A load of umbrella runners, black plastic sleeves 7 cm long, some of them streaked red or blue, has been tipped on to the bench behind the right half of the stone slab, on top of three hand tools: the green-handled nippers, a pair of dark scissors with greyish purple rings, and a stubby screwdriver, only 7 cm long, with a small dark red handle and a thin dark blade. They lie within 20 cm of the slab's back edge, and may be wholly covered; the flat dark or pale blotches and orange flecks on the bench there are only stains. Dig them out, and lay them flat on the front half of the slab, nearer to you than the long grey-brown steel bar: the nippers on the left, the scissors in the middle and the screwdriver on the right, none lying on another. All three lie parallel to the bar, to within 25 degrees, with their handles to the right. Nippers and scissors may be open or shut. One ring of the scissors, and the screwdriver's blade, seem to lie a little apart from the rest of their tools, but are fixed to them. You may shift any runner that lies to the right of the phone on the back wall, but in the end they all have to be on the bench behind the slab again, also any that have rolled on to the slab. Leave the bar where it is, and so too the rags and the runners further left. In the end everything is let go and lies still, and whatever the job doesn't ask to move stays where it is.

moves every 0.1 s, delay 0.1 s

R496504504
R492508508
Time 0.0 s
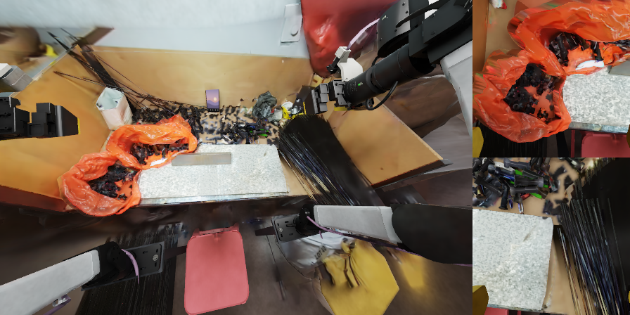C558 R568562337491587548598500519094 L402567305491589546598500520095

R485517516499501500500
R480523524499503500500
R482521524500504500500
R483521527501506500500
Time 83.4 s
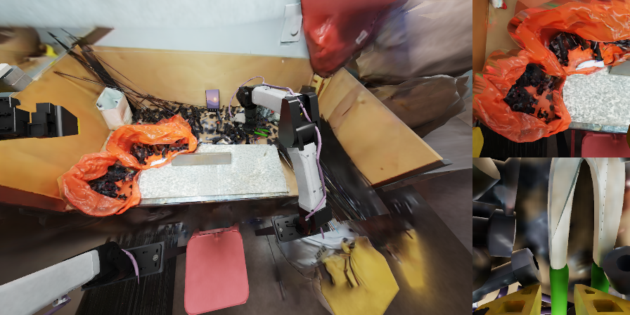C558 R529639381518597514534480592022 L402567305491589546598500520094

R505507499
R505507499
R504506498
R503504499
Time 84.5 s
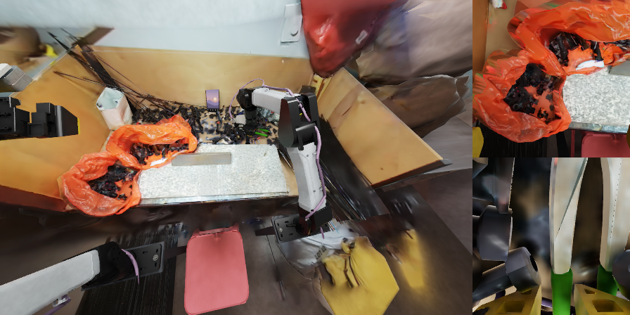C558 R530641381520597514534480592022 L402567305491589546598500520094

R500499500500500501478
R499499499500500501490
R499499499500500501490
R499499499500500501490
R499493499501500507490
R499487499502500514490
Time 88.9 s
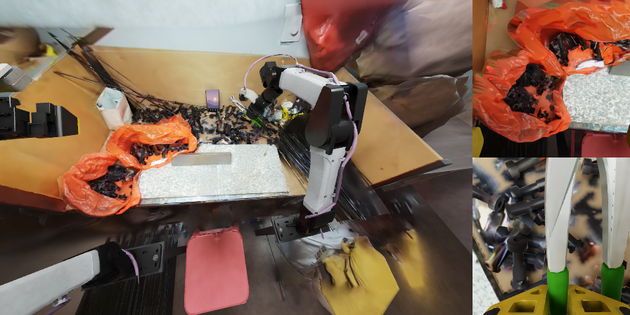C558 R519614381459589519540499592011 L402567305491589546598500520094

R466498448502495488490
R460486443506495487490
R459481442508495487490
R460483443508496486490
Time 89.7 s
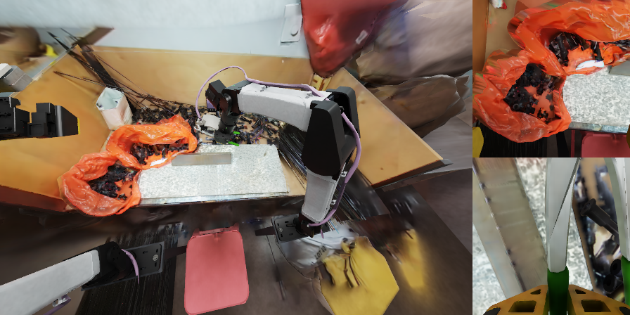C558 R485616340480597515518488598011 L402567305491589546598500520094

R471496443503499480490
R470500445502499480490
R474507444501500478490
R479510443500499475490
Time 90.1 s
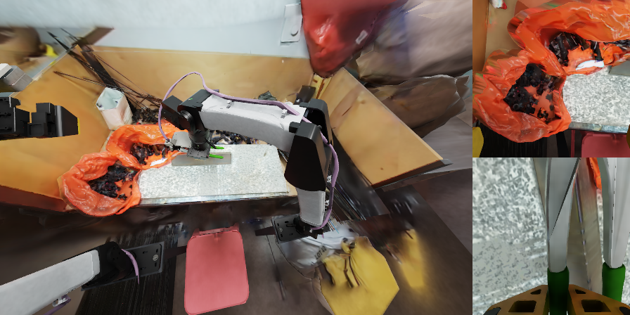C558 R467614319490598516507485599011 L402567305491589546598500520094

R489522454501500477490
R499533465501501479490
R515546484502503482490
R521552500503504485490
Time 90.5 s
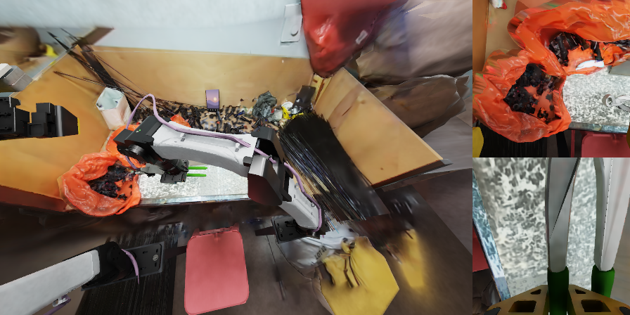C558 R456623302501599513500487599011 L402567305491589546598500520094

R521546510504504489490
R516540511505503493490
R511531512505502495490
R510526512505502495490
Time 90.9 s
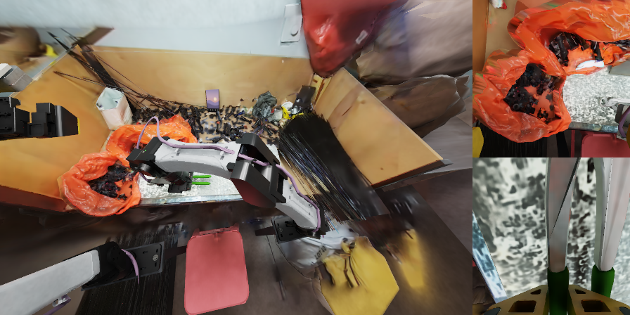C558 R459636302506599513501487599011 L402567305491589546598500520094

R511517511504502495490
R514512510504502494490
R517510509503502492514
R519509509503501491508
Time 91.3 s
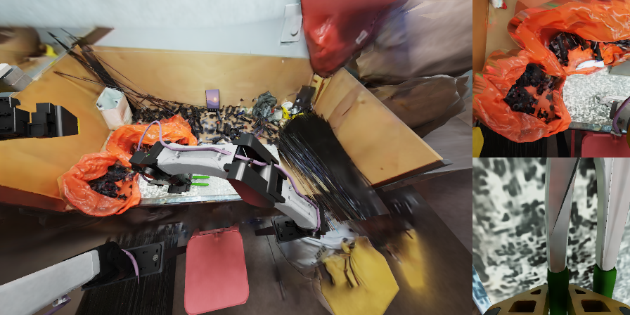C558 R456638302503599514502486599012 L402567305491589546598500520094

R520509508503501491506
R520509508502501491500
R520509506501501491500
R517508504501501492500
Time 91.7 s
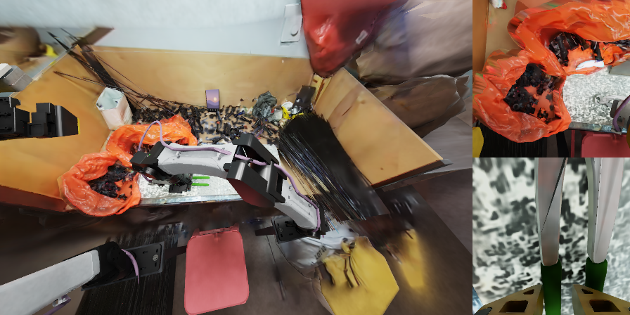C558 R458638304505599516503483599019 L402567305491589546598500520094

R513507501500500493500
R509506500500500495500
R505505499499500497500
R503504498
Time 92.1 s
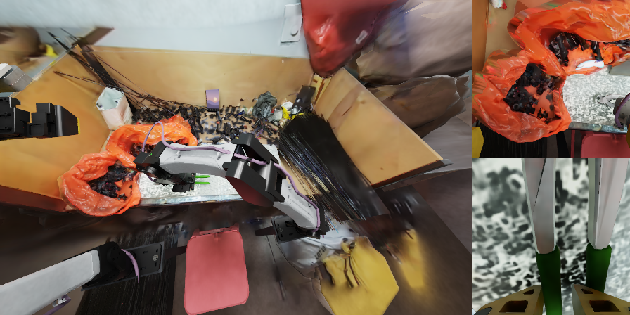C558 R460639305509598517502482598019 L402567305491589546598500520094

R502504498
R502503499
R502503499
R502503499
R501503499
R501503499
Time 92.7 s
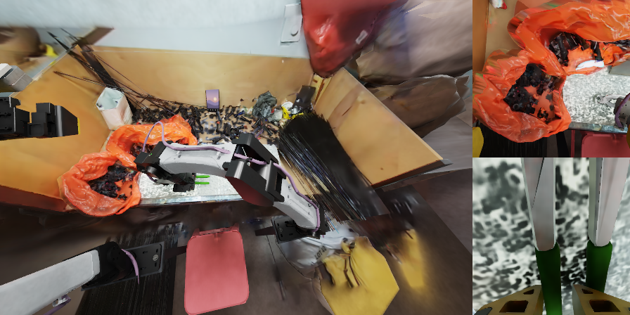C558 R461639305510598517502482598019 L402567305491589546598500520094

R500503499
R501503499
R501503499
R501503499
R501503499
R501503499
R501503499
R501503499
R499492497
R498481495
R502461498
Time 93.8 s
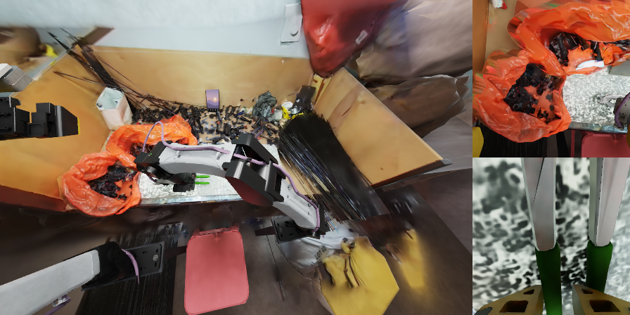C558 R461639305512598517502483599019 L402567305491589546598500520094

R504441502500499501500
R518438519500495504500
R533443535500492505500
R550455547500489504500
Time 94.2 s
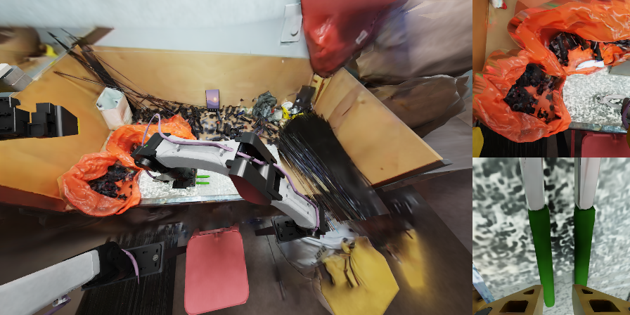C558 R469632308518597513500487599019 L402567305491589546598500520094

R549459554501487507500
R542464554502484510500
R537469554503481511500
R535471554504480512500
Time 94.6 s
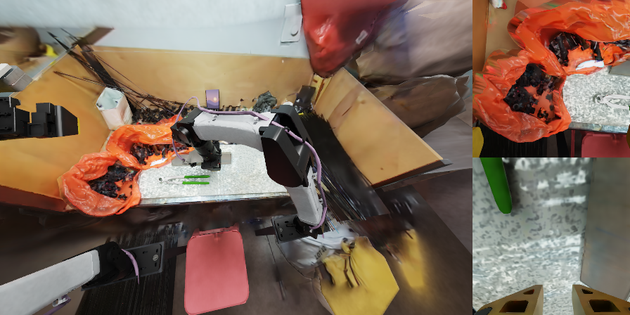C558 R491628324521597507493494600019 L402567305491589546598500520094

R536471556504480511500
R537470557505480511500
R538470558505479510500
R539471557506479509500
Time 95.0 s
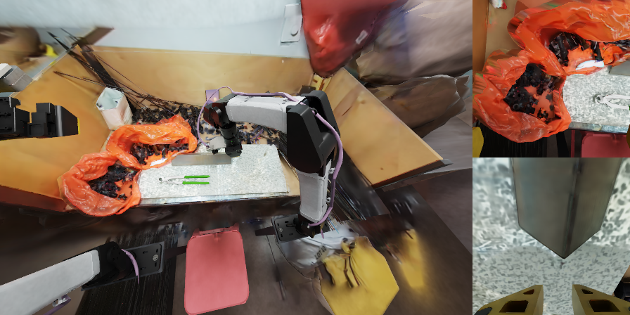C558 R510627340518598505482498598019 L402567305491589546598500520094

R540470557506478508500
R540470556506479508500
R539469557507479507500
R530470553508480507500
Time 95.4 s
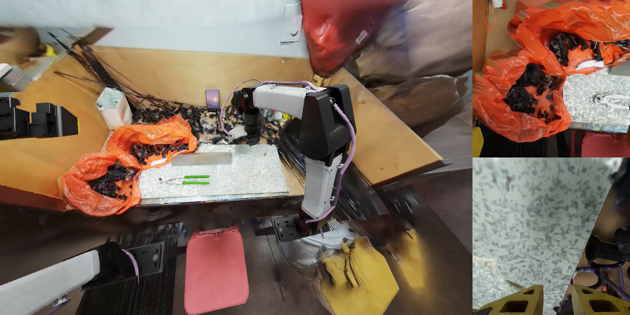C558 R528625355514599504471501596019 L402567305491589546598500520094

R524476546507482505500
R512482532505485504500
R505483523505488503500
R497481513505490503500
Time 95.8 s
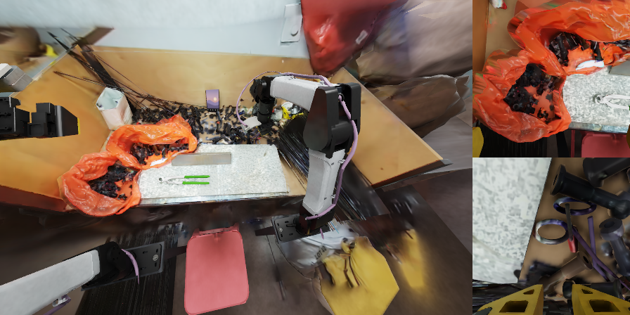C558 R538625366511599505461500592019 L402567305491589546598500520094

R493479509506493503500
R491479508506495503500
R491479508507496503500
R491479508507497503500
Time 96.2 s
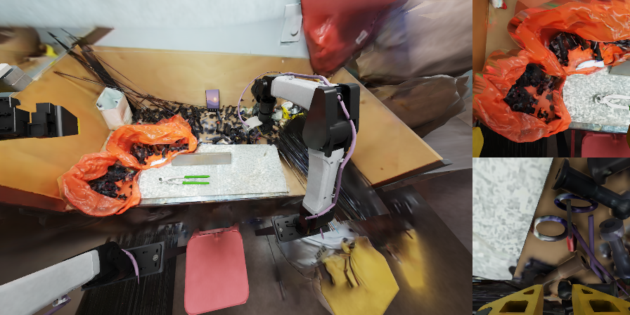C558 R538625366511599505457500590019 L402567305491589546598500520094

R491479508507497503500
R493480508507498503500
R495482507506499503500
R496485504505499502500
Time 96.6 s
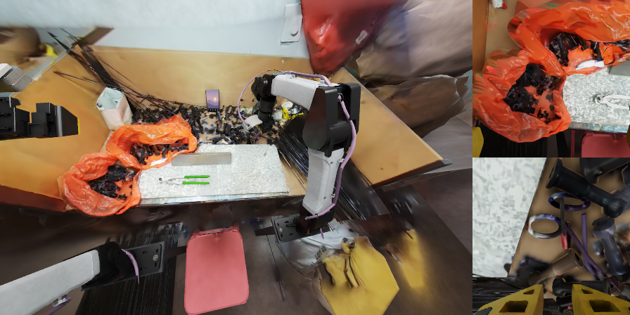C558 R538623367510599507456498590019 L402567305491589546598500520094

R497487504504500502500
R497491503503500501500
R498496502
hold
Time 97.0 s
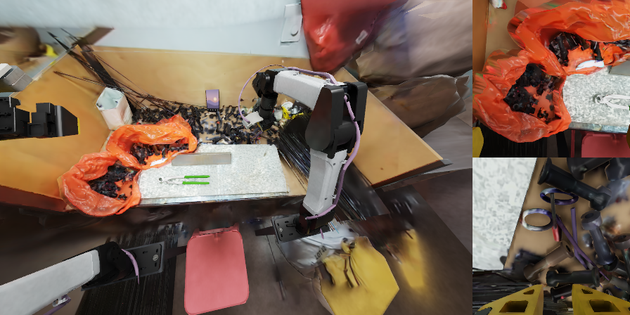C558 R537619368508599511456494589019 L402567305491589546598500520094

R499502500
R500502500
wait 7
R500503499501508502500
R500503498501516503500
R501505496501529506500
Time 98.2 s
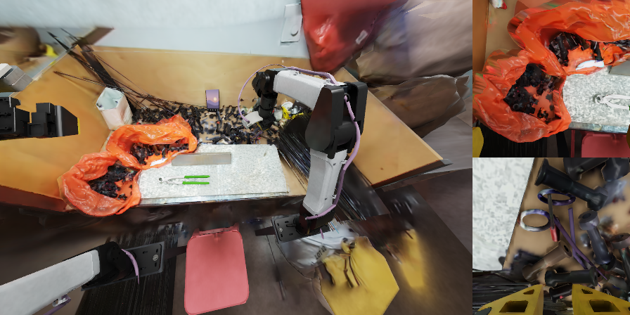C558 R537619369508599512460492591019 L402567305491589546598500520094

R502507493501539508500
R502508492501546510500
R502506492501549511500
R501502494502551511500
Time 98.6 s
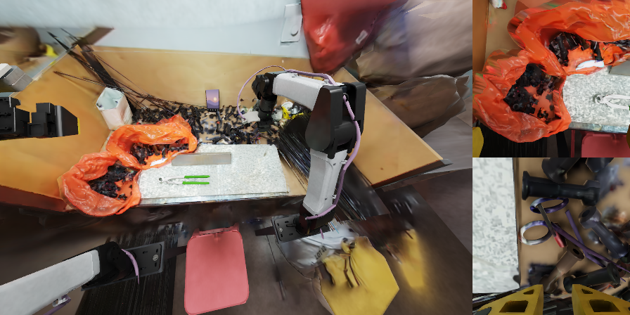C558 R536622368506599510496491599019 L402567305491589546598500520094

R502501495502552511500
R503501495501554511500
R504503494501554511500
R504503494500554511500
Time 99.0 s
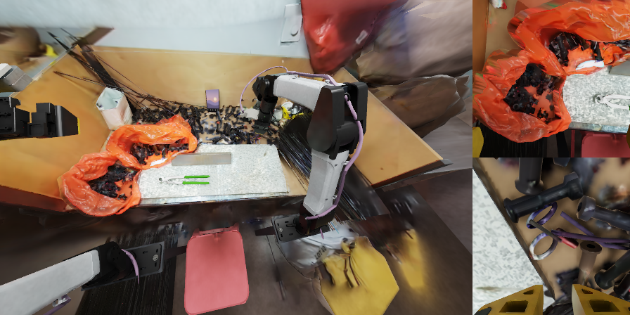C558 R536623368502600510543490590019 L402567305491589546598500520094

R504503494500554510500
R504502495500554510500
R504502495500554510500
R504501496500546509500
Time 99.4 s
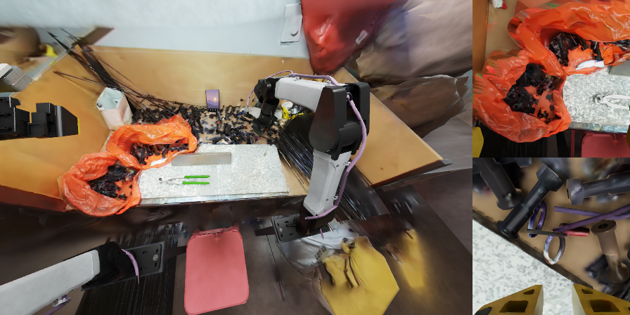C558 R538625366500600508581496558019 L402567305491589546598500520094

R503500498500539508500
R503499499500526505500
R503499500500516504500
R504499499501509502500
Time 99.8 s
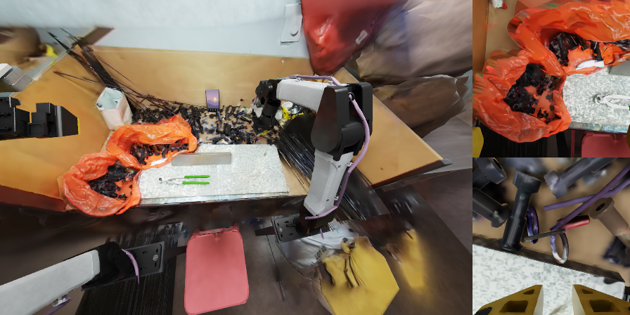C558 R538625366497600508595500533019 L402567305491589546598500520094

R504499499501506501500
R505498499501504501500
R504497500501503501500
R504498500
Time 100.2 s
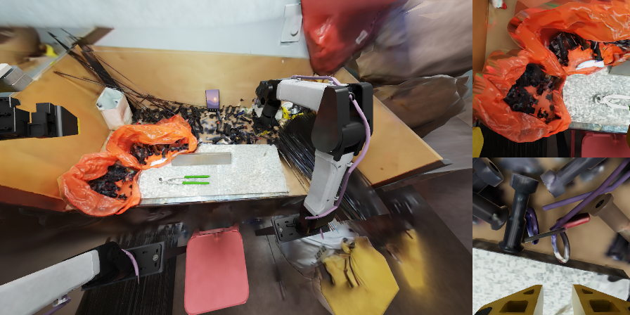C558 R539625365497600508596500529019 L402567305491589546598500520094

R503499501
hold
hold
hold
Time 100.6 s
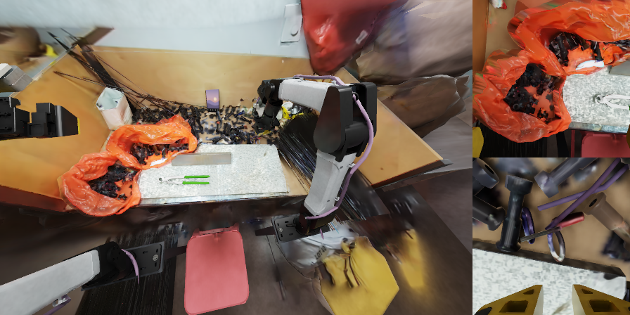C558 R540624366497599509596501528019 L402567305491589546598500520094

hold
R503511500
R505521500500499500500
R506526501
R504526504500498500500
R501518507501497500500
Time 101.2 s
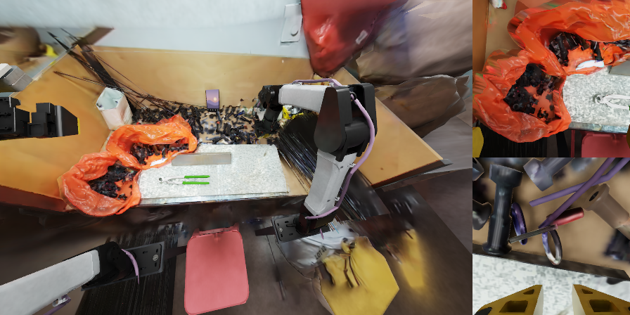C558 R542630365497600509597501526019 L402567305491589546598500520094

R499519506500497500500
R499523503499497499500
R500526501498497499500
R500525499497497499500
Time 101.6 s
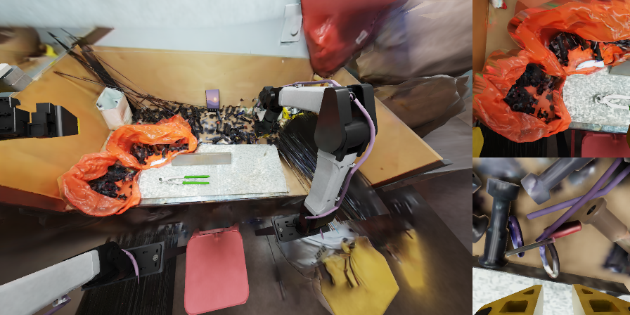C558 R541632366496599512596501527019 L402567305491589546598500520094

R500524500497498499500
R500522500497498499500
R500523500497498499500
R500524499496498499500
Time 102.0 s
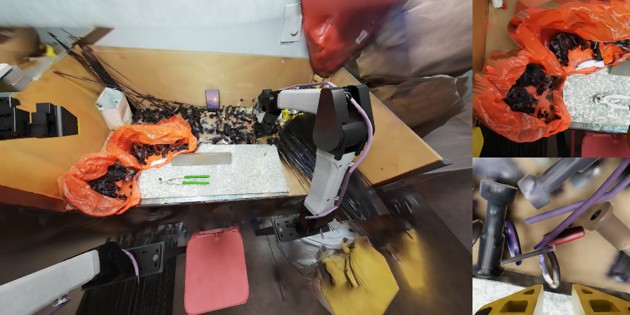C558 R541634367495599512596501527019 L402567305491589546598500520094

R500524499496498498500
R501521498496498498500
R501518498497498498500
R501515498497498499500
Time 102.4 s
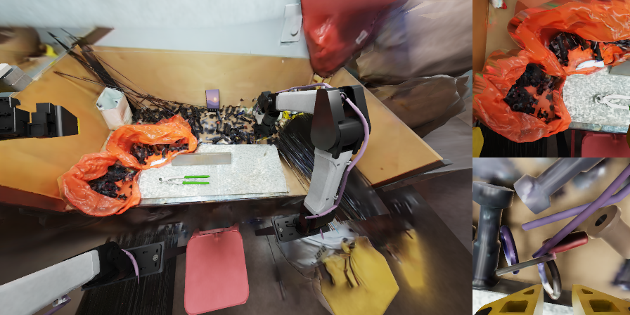C558 R541637367495599512596501527019 L402567305491589546598500520094

R501515497497498499500
R501514497497498498500
R501514497497498498500
R501512497497498499500
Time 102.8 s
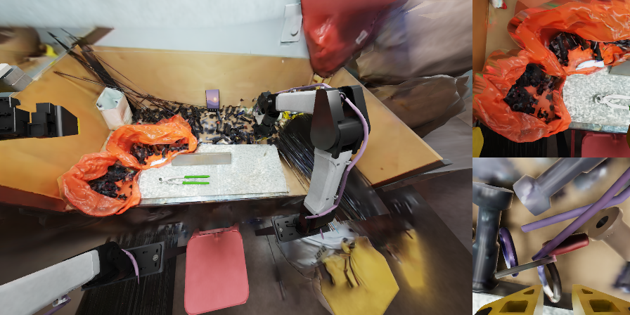C558 R541638367496599511596501528019 L402567305491589546598500520094

R501509498
R500504499
hold
hold
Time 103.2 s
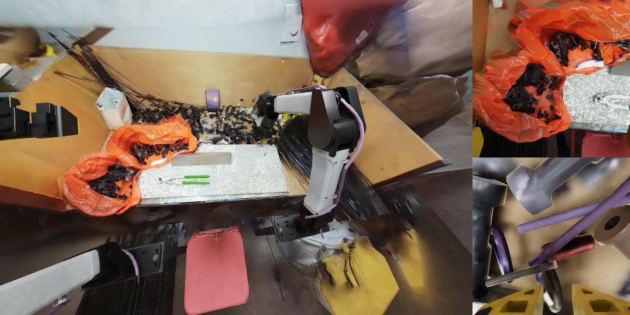C558 R541640366496599509596501529019 L402567305491589546598500520094

hold
hold
R500500500500500500481
R500500500500500500481
R501500500500500499491
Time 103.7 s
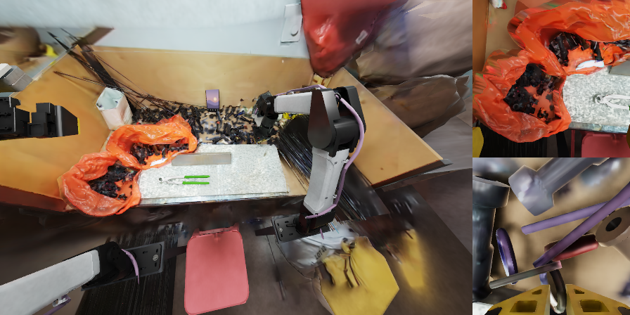C558 R541640367495599509596502529010 L402567305491589546598500520094

R501500499500500499491
R501500499500500499491
R500492499493500501491
R498483499486500504491
R492476499482500506491
R488472494480500507492
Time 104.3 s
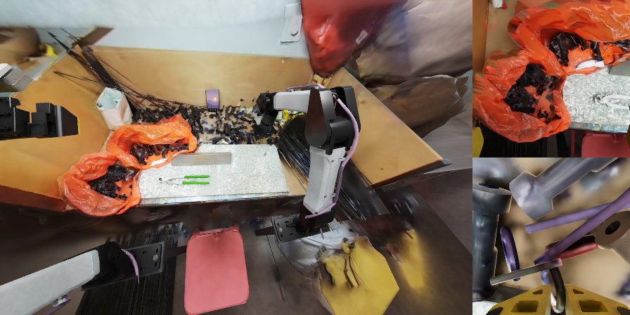C558 R540638370493600503596505529008 L402567305491589546598500520094

R483473481481500505492
R479476473483499504492
R481480465488500502492
R480482464493500501492
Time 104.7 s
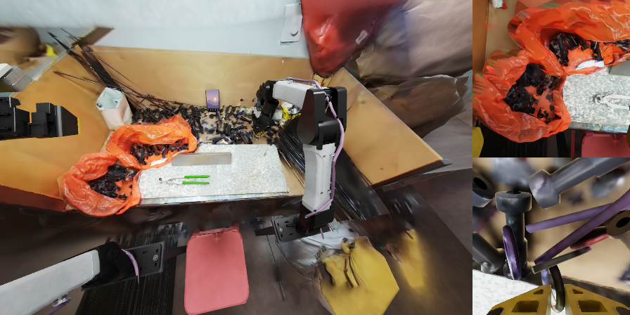C558 R537632367490599490595513528008 L402567305491589546598500520094

R481481465499500501492
R483473469504500501492
R487471483507501502492
R488470490511497502493
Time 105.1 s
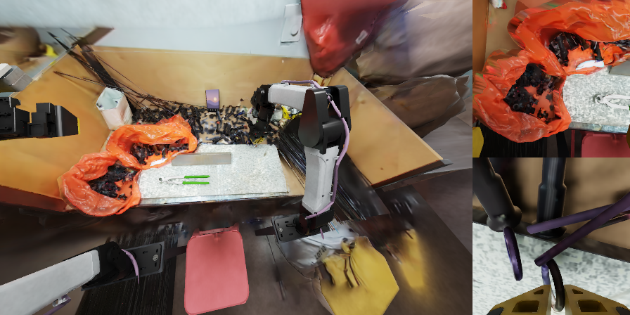C558 R533631356492598485595513530008 L402567305491589546598500520094

R489471489513494501493
R491471484515489499493
R490468486517486499493
R492472496515489500493
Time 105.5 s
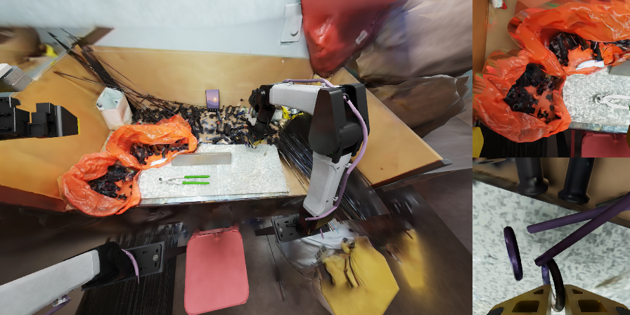C558 R530626349493600493592509538008 L402567305491589546598500520094

R495479503511493501493
R498487506507497501493
R499490504505498501493
R499490502504499501493
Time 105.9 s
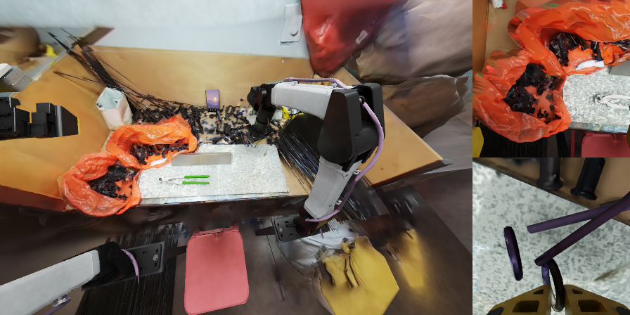C558 R529623350493600498590507544008 L402567305491589546598500520094

R498489502504499501493
R498489502503499501493
R498490502503499501493
R498494501
